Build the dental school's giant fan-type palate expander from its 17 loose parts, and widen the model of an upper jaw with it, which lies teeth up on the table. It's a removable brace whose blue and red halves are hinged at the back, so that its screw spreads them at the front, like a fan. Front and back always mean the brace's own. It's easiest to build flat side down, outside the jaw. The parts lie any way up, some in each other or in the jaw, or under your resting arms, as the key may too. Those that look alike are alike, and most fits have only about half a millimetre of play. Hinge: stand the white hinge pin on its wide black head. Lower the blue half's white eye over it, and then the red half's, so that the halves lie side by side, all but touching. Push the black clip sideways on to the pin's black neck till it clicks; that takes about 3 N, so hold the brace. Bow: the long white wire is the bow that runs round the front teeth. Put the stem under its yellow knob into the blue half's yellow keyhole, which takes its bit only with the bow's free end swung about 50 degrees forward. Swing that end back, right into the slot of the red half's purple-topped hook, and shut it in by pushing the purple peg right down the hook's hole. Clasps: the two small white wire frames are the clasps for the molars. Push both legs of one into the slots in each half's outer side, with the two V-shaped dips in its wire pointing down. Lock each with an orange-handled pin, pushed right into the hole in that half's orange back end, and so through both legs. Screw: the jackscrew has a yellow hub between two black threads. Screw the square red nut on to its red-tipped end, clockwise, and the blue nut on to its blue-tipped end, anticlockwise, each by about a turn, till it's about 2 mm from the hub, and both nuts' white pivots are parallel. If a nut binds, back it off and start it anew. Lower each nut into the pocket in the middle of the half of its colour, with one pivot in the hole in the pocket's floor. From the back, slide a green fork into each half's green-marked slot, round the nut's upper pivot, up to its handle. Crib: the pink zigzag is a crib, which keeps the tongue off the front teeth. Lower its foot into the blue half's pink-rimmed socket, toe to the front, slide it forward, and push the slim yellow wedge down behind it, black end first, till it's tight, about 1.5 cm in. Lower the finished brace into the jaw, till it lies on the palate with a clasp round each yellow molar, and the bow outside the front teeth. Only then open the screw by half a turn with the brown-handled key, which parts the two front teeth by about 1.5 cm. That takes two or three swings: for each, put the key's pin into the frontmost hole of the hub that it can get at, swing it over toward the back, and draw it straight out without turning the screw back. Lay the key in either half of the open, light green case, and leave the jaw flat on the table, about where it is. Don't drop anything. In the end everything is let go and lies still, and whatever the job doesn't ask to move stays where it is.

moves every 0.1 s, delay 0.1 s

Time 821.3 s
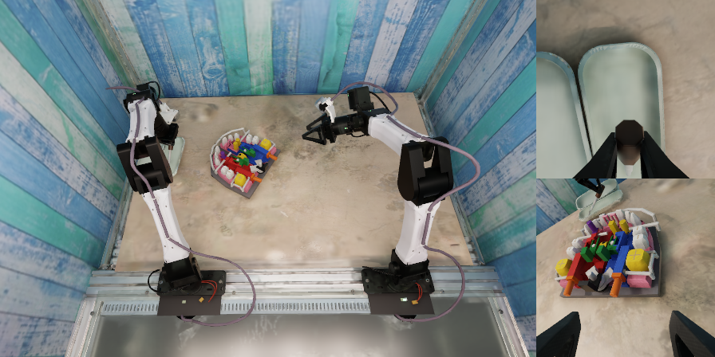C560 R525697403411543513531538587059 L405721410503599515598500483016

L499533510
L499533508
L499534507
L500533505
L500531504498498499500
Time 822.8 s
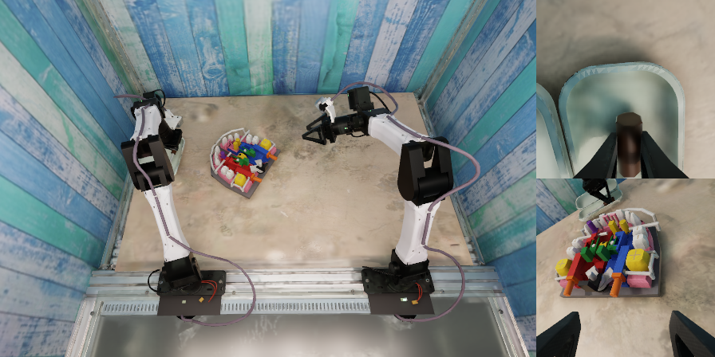C560 R525697403411543513531538587059 L405732412503599514599499484016

L500496500
L500496500
L500496500
L500496500
L500497500
L500497500
L500497501
L500497501501500501516
L500497501501500501516
L500497501501500501510
L500497500
L500497500
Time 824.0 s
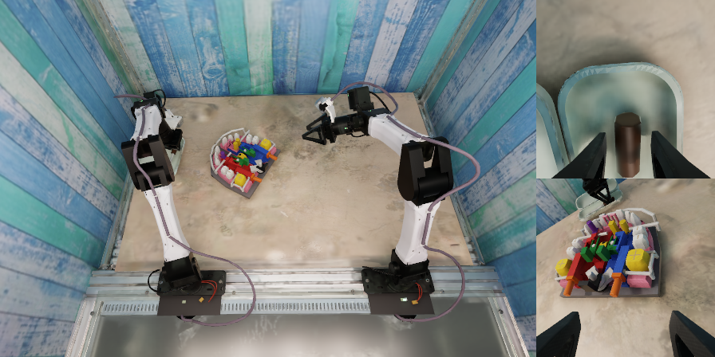C560 R525697403411543513531538587059 L405732412503599514599499484031

L499497500
L499497500
L500497500
L500497500
L500496501
L499495502
L499494503
L499494503
L500495502
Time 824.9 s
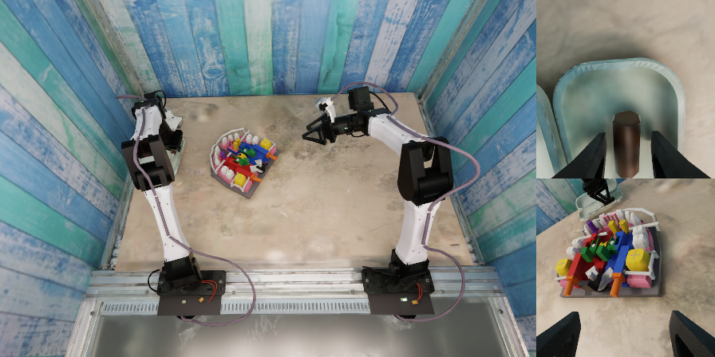C560 R525697403411543513531538587059 L405733411503599513599499484031

L499496502
L500498502
hold
L500494498499500499500
L500488494498501498500
L500481493
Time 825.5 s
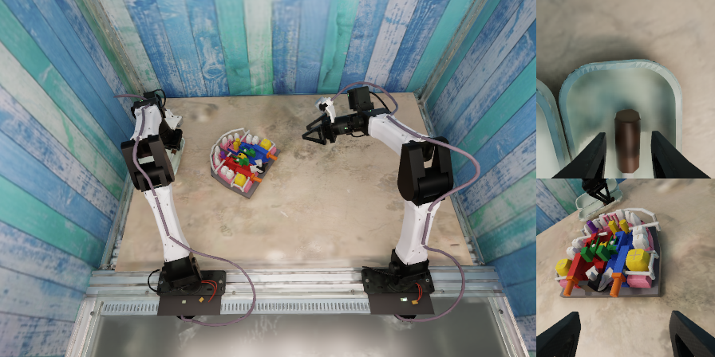C560 R525697403411543513531538587059 L405731412502599514599500484031

L500475491498500498500
R496507500499503494494 L501469491
R492514501498505488494 L500465493498501499500
R488520503498507482488 L503468492500502499500
R483523502497507478488 L507475488500502498500
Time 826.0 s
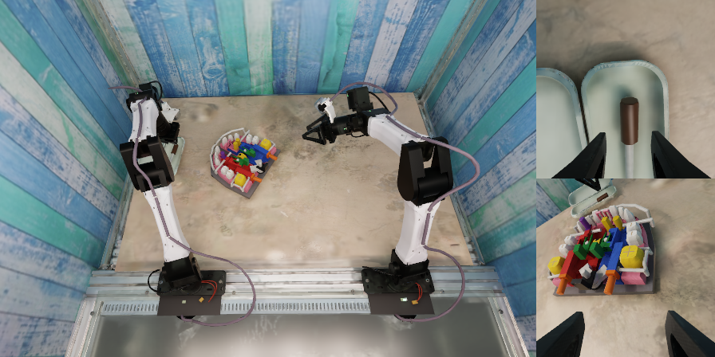C560 R524700403414549515536536586050 L405720413501598518599501484031

R481522503499507476488 L513478475501505494529
R483526504499508475488 L518479467502508490529
R492527503497508480488 L517485472502509490515
R494530503497508479488 L516481478508511487500
R493531504499508477488 L515482479511513485500
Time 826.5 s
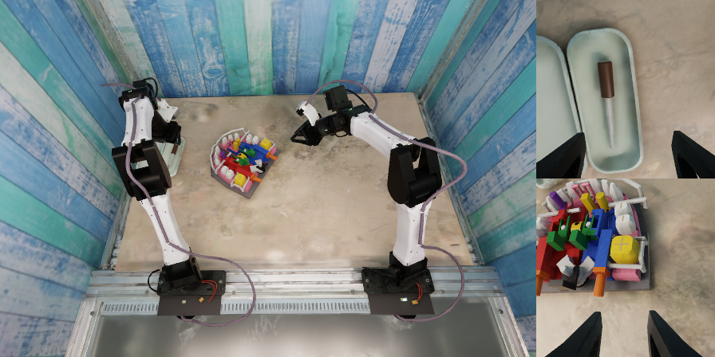C560 R516705403429568520547524585026 L410709403508597521598497479059

R495524505500506482488 L513491482508511486500
R490525501501505481488 L514487483511513486500
R490527501502506479490 L517486483514514485500
R487530504503506479493 L520486475515516484500
R484533502503505480495 L520482475518516484500
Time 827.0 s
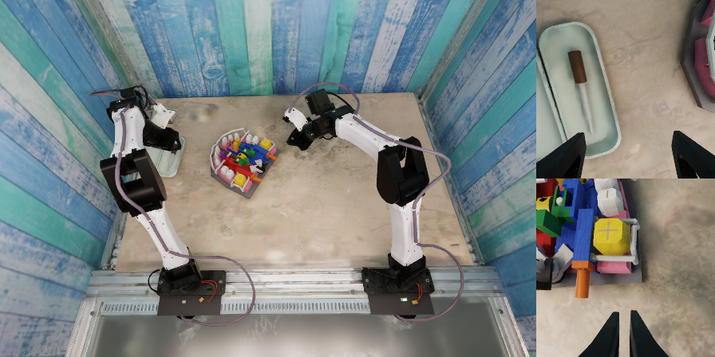C560 R509712403446580525553509584003 L415704392525593529593486466059

R488533503503504485500 L521481477521517485500
R492531505502504488500 L523484477522517485500
R496528507501504493500 L524487477523517486500
R495526509501503496500 L523489478524516486500
R494520508502503497500 L523490478525515487500
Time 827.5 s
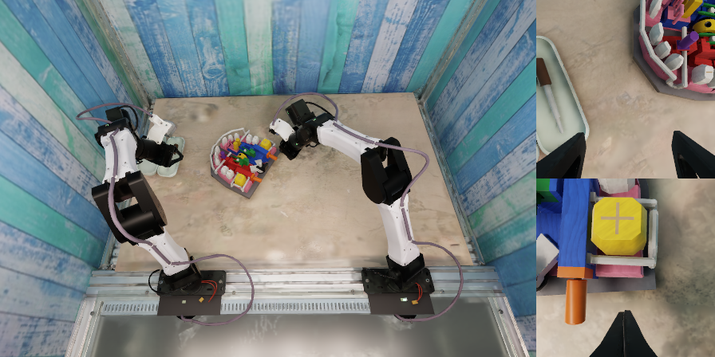C560 R506723401456587525554503584000 L422698379541580544585484449059

R493515509502502498500 L523490478526515488500
R491511509503502499500 L524491478527515489500
R491508510503502499500 L522491479526514490500
R491506510504502499500 L517492487521511491500
R492503510504502500500 L514494490518509492500
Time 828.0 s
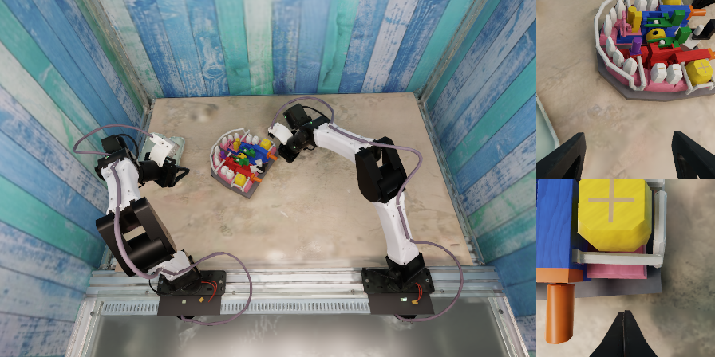C560 R505727402458587524555503584000 L429696368553564556576493436059

R494502509504502500500 L513496491516508493500
R494502509503502500500 L513499489514507493500
R495502508503502499500 L511497490513506493500
R495502508503502499500 L509496494511505493500
R496503506 L507498494508504493500
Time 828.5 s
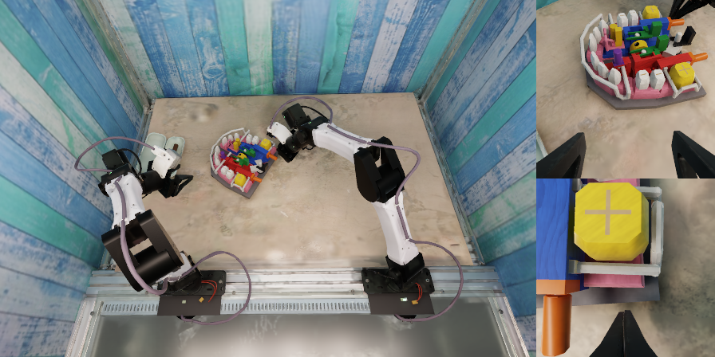C560 R504727403458587526555502583000 L432696364557555561573500431059

R497502503 L507499494506503494500
R499500503 L507501493505503494500
R500499502 L507501492505502494500
R500499502 L506501493505502493500
L505500496504502494500
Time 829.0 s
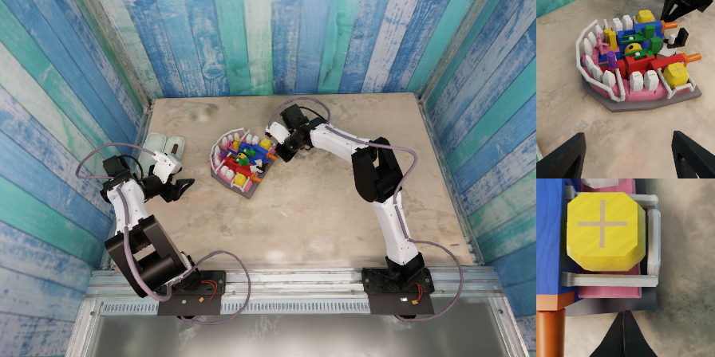C560 R503728404459587528556500583000 L434697361558552562572502431059

L504499499503502494500
L503498500503502494500
L504499499503502494500
L504499499503502494500
L504499499502502495500
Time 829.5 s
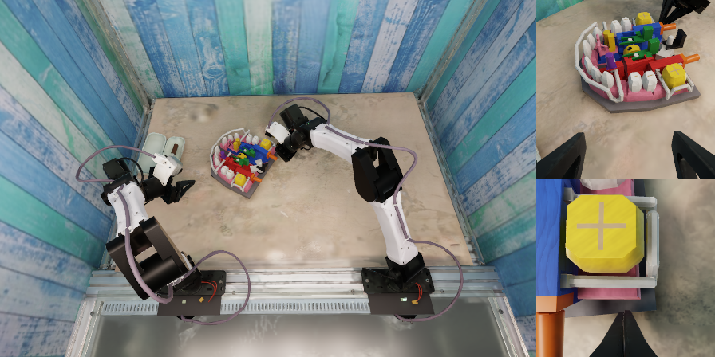C560 R503728404459587528556500583000 L434697361560550563572502431059

L502499500501502496500
L501501500500501497500
L500502500
hold
hold
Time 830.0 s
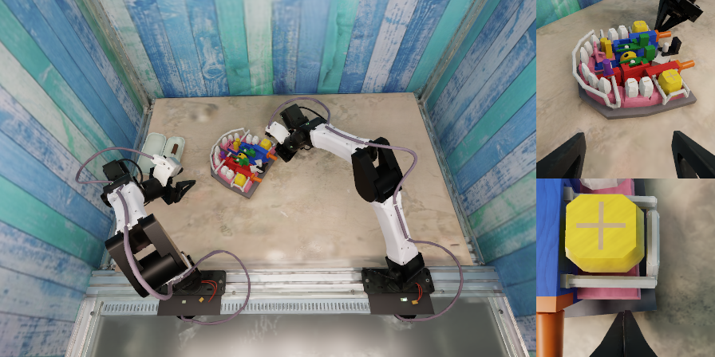C560 R503728404459587528556500583000 L434697361562546563571501429059

hold
R499500500
R497500501
R497500502
R497501501
R497502499
R498502498
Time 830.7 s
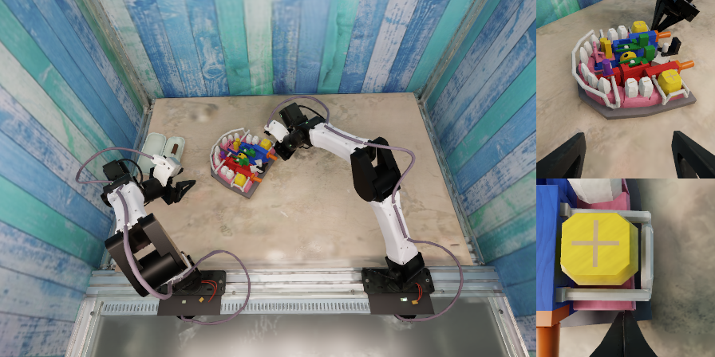C560 R502728406458586529556499583000 L434697361562546563571501429059

R498502498
R497502498
R497502498
R497502498
R497502497
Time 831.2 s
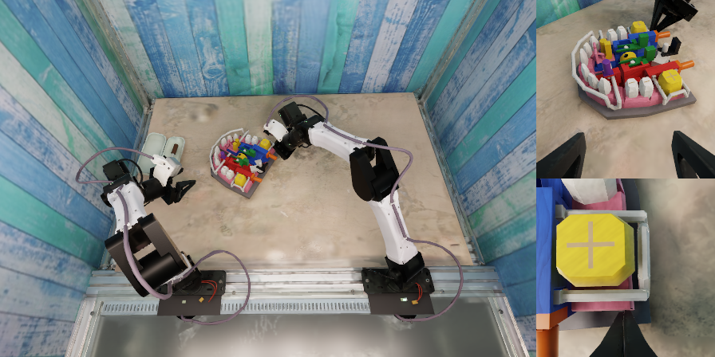C560 R501728406459586528556500583000 L434697361562546563571501429059

R497502497
R497502497
R498502497
R498502498
R498502498
R498502498
R498502498
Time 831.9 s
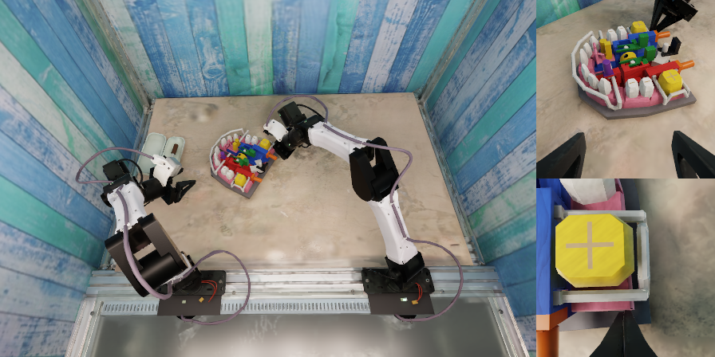C560 R501728406459587529557500582000 L434697361562546563571501429059

R498502498
R499502498
R499502497
R499502497
R504500496
R509498494498500500500
R510490493497500499500
R511483491497500499500
R511471492
R510458494
R504450496
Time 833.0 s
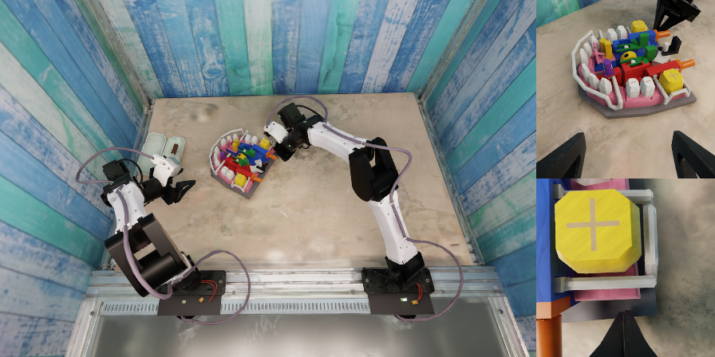C560 R502728404461589525556501583000 L434697361562547563571501429059

R500447496502500502500
R492453487502500502500
R485460480502500502500
R478465475
R476464477503501502500
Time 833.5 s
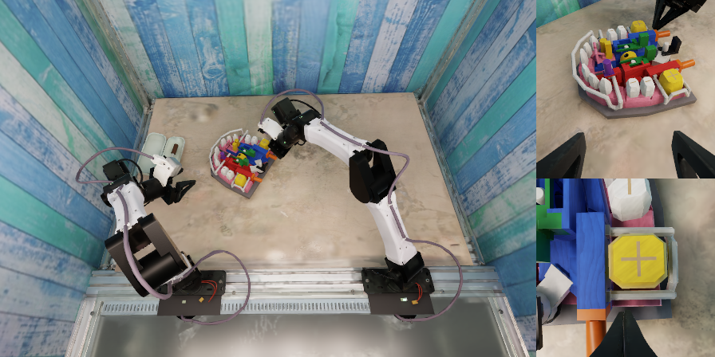C560 R496722401461589525555500583000 L434697361562547563571501429059

R480463482503501503500
R472464478503498505500
R466466476502496508500
R465467476501494509500
R465473476500492511500
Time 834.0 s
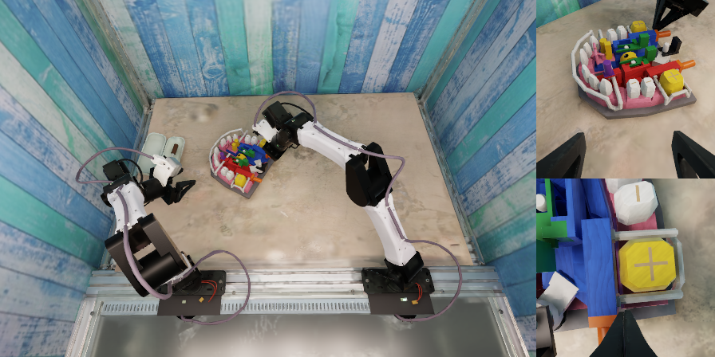C560 R495720400469590532561493579000 L434697361562547563571501429059

R466478477499491512500
R468483478499490512500
R468485479498491512500
R468488478498491511500
R468489478498491511500
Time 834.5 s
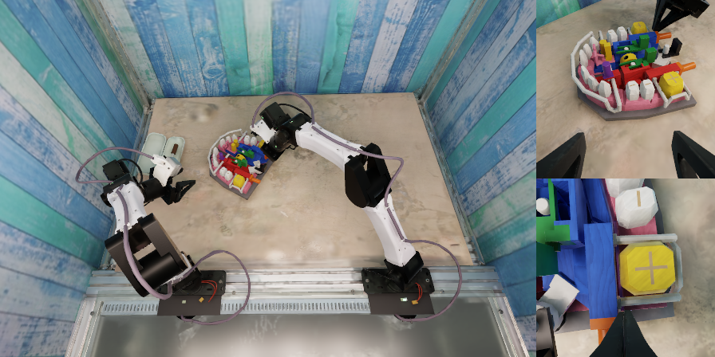C560 R494720400469589532561492579000 L434697361562547563571501429059

R468491478498491511500
R468494478498491511500
R468495478497491511500
R469495477497490510500
R470494475496490510500
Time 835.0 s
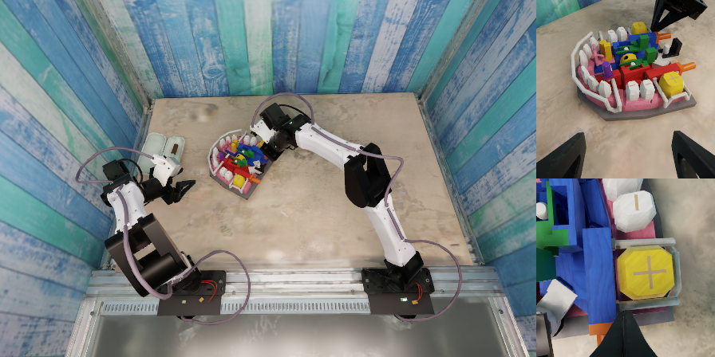C560 R494721401468589534561492579000 L434697361562547563571501429059

R470494475496490510500
R470494475496490510500
R471494475496490510500
R471494475496490510500
R471494475496490509500
R471494474496490509500
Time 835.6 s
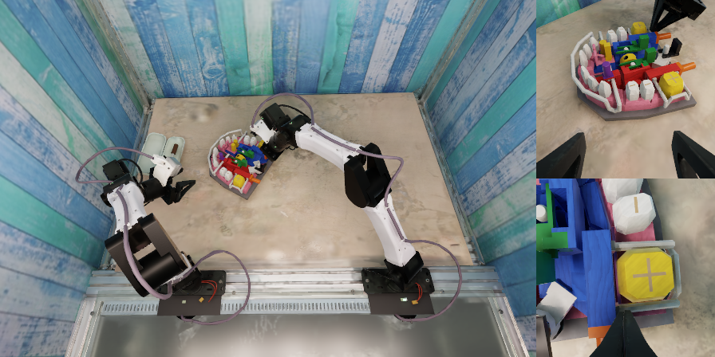C560 R493721401468588534561492579000 L434697361562547563571501430059

R472494474495490509500
R472494474495490509500
R473494474495491509500
R474494475495491508500
R474494475495491508500
